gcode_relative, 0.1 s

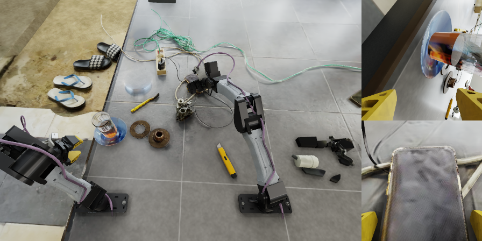R 630 -79 13, 59 39 -70, 55 -84 0, 94. L 209 441 76, 61 -54 -57, 44 -36 82, 60. Camera -146 23 861, 53 -1 -85, 0 -100 2

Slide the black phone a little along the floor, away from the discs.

T1 G91 G1 X0.0 Y0.5 Z-0.8
T2 G91 G1 X0.0 Y0.0 Z0.0 A0.0 B0.0 C0.0 S59.9
